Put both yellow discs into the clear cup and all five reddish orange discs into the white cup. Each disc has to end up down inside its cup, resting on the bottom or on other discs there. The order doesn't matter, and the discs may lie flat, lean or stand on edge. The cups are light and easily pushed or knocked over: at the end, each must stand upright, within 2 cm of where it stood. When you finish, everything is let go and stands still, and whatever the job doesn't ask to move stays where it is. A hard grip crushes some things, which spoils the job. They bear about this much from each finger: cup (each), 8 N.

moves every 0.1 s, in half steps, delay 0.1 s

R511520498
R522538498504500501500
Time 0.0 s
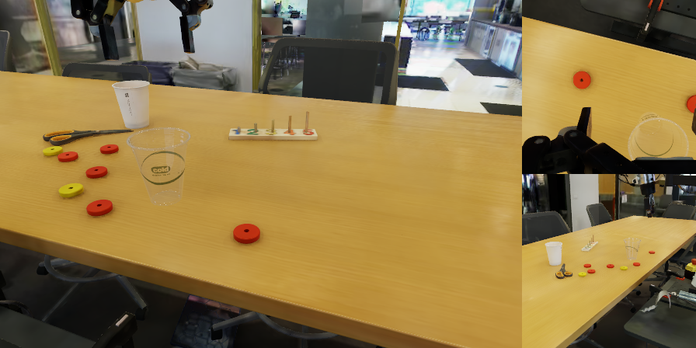C526 R471518357509598481401510508089e412422266

R553586494509500503500
R579624489514498507500
R598656483518498509500
R606668479520498509500
R603672481518498509500
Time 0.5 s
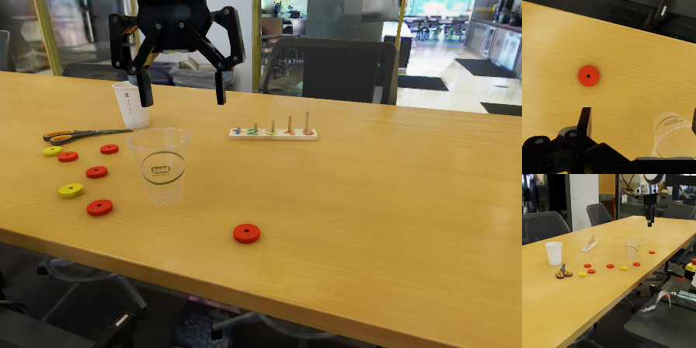C526 R481535357505599490401506509089e417420273

R597670485518496509500
R574642491512498507466
R557614495507498505466
R533570502502498501468
R520532509502498501478
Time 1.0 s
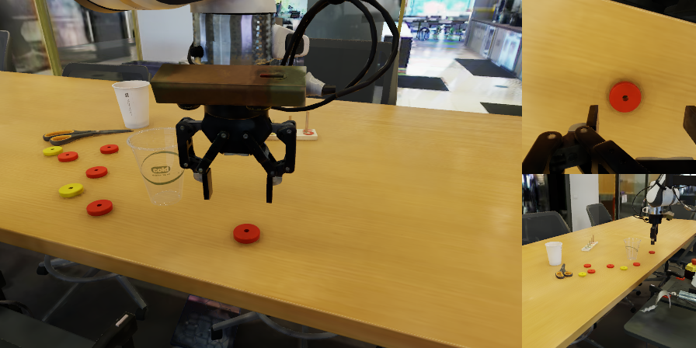C526 R496562353500600499400500509072e430420291

R512508513502498501487
R508496512
R507494509
R504494508
R502496505
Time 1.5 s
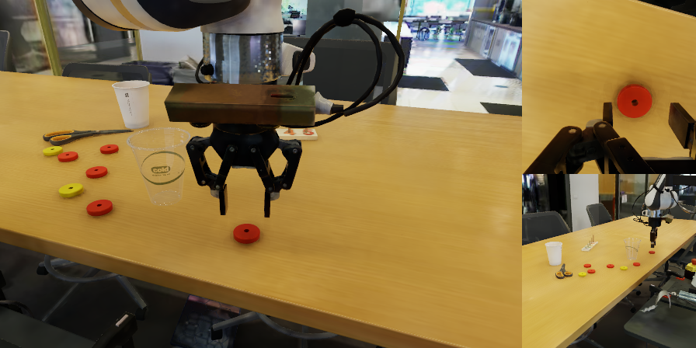C526 R497565354500600499400500508054e432421296

R500498504
hold
hold
hold
hold
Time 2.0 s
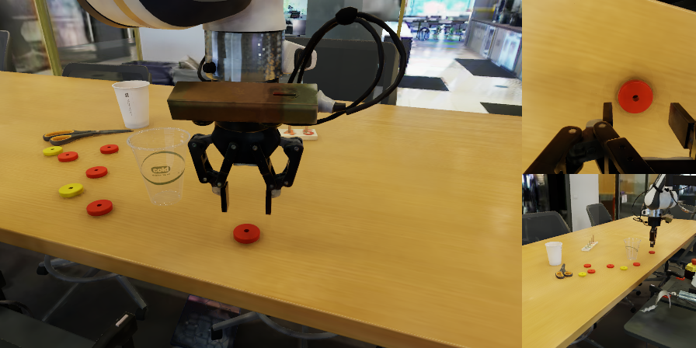C526 R498565354500600500400500508054e433421296

R498514499
R497526501
R499546502
R501560503
R504560501
R504552501
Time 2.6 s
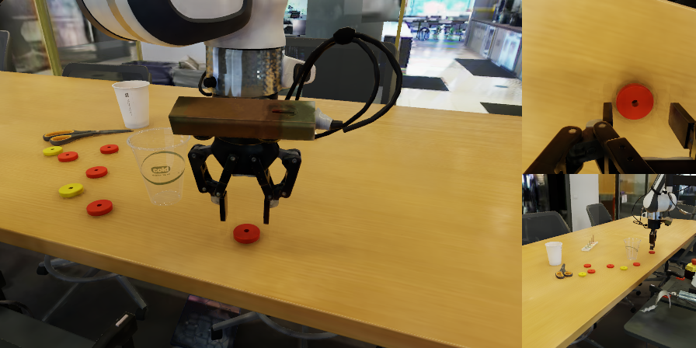C526 R497570355499600500400499508054e434422300

R504534501
R503518503
R502506505
R502502507
R500500506
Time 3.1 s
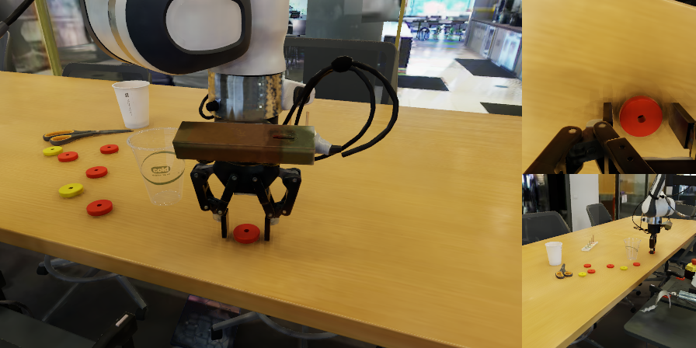C526 R497575354499600499400499508054e437423306

R500502506
R499502504501500498482
R499502502501500498482
R498502499501502498484
R500502496500502500494
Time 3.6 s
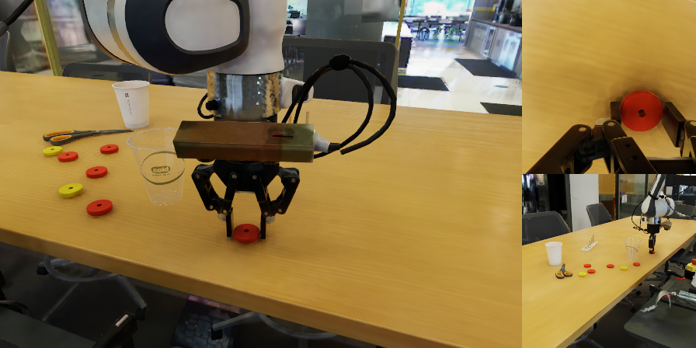C526 R498575355500600500400500507040e436423306

R498480495
R498458495
R492406505
R484356515
R464326546
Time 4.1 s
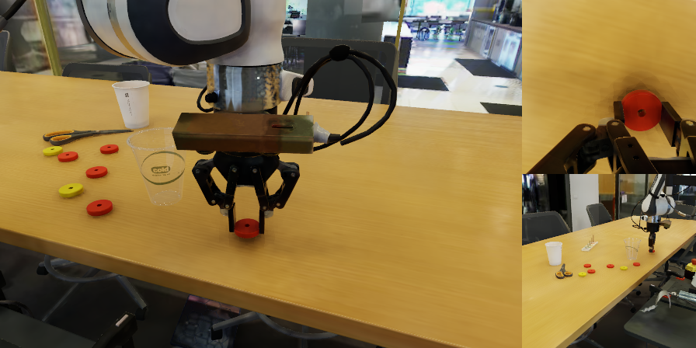C526 R498571356500600499400500507037e435423303

R445316569
R422342595
R410372612
R404410627
R403436637494502498500
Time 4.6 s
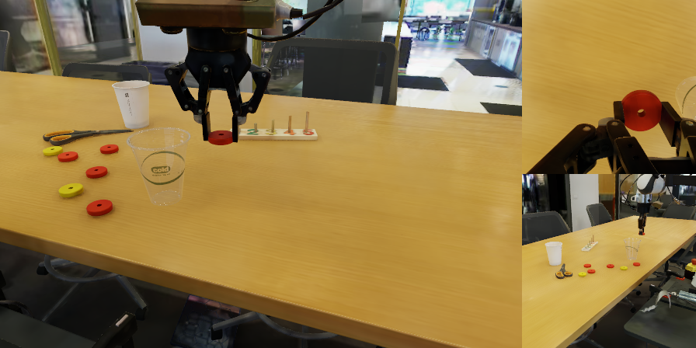C526 R486543374500600502400499507037e426419288

R402460645494502500500
R404474650493502502500
R406490655493504502500
R410500658493504502500
R408506662491504501500
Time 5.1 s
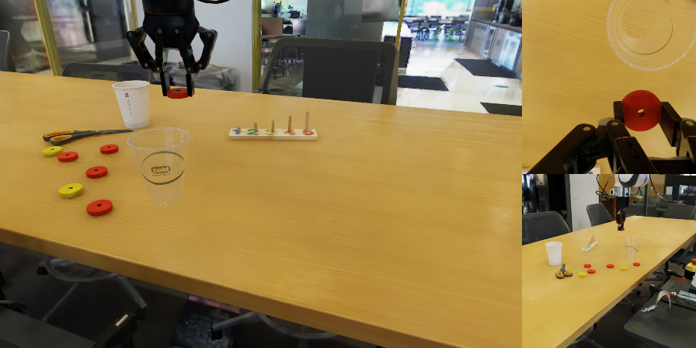C526 R466536401501600503400501506037e424420298

R408510662491504501500
R409512665491504501500
R409514667493504502500
R410516667493504502500
R410516667493504502500
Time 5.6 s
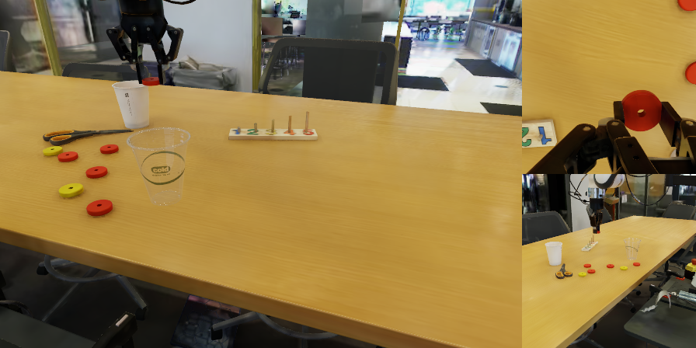C526 R447537431500600503400500506037e424426320

R410516669491504501500
R409518671492504499500
R409520671492504499500
R412524670494504498500
R433526641495504496500
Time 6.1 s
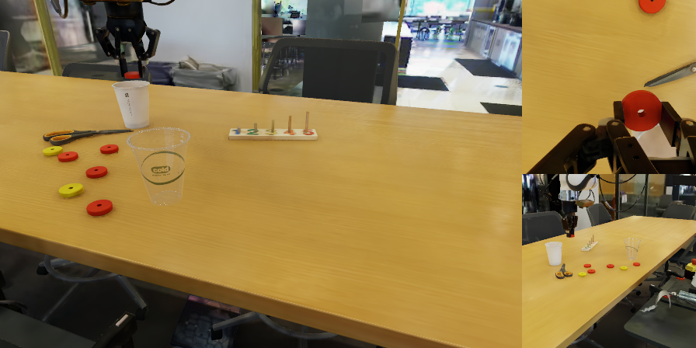C526 R427540460498600502400498507037e422441342

R452528612495502496500
R481520570493502495500
R498510540494502493500
R508500520496504494500
R508494507496504494500
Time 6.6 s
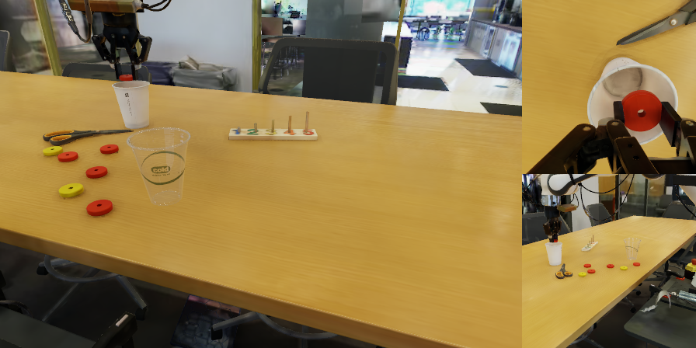C526 R419545476497600502400497506037e420457356

R509492499496504494500
R508492495494502493500
R508496496496502494500
R507500498498500495500
R506504500
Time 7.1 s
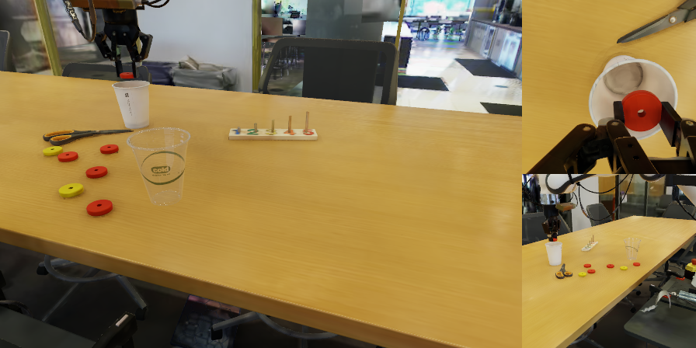C526 R419543477498600500400498508037e419459357

R504504500
hold
hold
hold
hold
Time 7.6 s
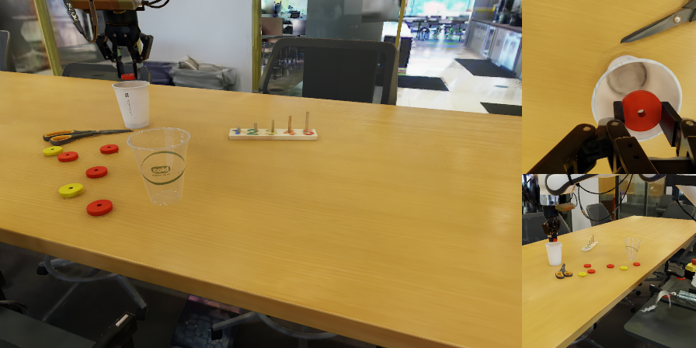C526 R420544477500600500400500508037e419460358

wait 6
R499514497
R496530499
R496554499
R498576499
R497574503
R499566504
R499540504
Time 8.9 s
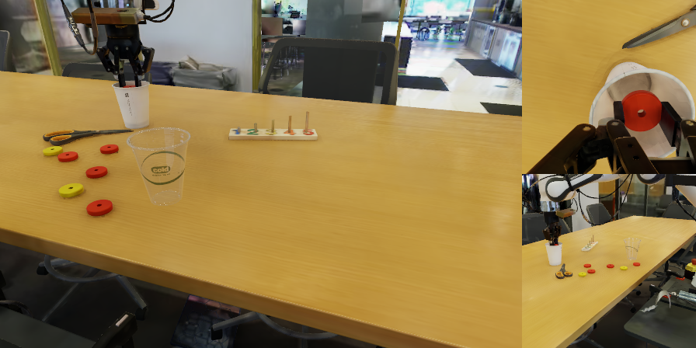C526 R420553476500600498400500508037e419462359

R499522504
R499508504
R499504504
R499506504503500499508
R499506504503500499508
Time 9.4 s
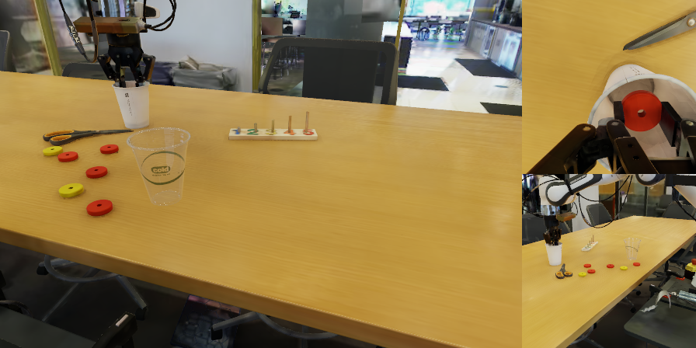C526 R419556476500600498400500508038e419463360

R499486502503500499507
R500466500
R500420494
R500378489
R499390451
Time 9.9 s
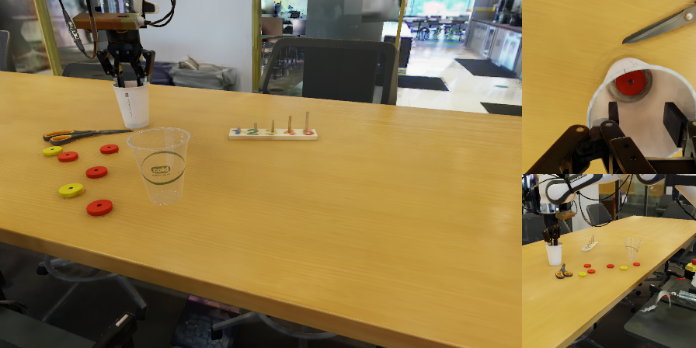C526 R419552478500600501400500507046e419461358

R498418414
R497488369496502500509
R498544337496502500509
R498584320496502500508
R499604308
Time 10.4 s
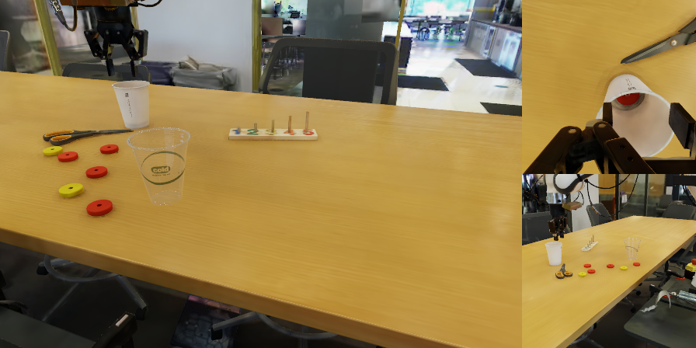C526 R419544466500600501400500508055e419447349

R499612308
R499606318
R500580357
R501556394
R502522437
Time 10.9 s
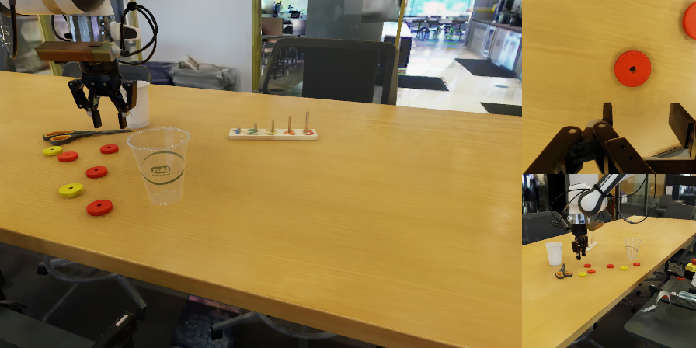C526 R419566438500600498400500508055e419437338

R504500467
R503486486
R504482495
R503484499
R503490499
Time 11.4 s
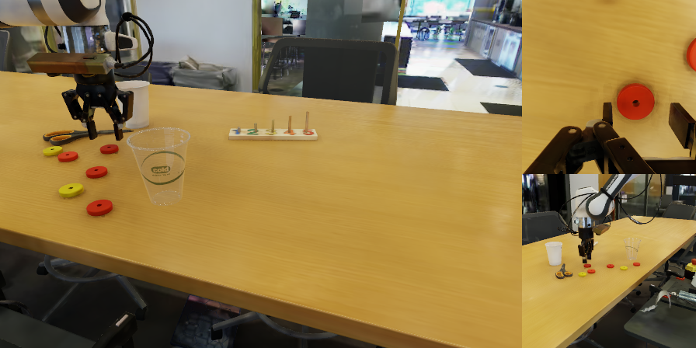C526 R419568432500600499400500508055e419434335

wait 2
R497506501
R497504501
R497504503
R497504503
R499504504
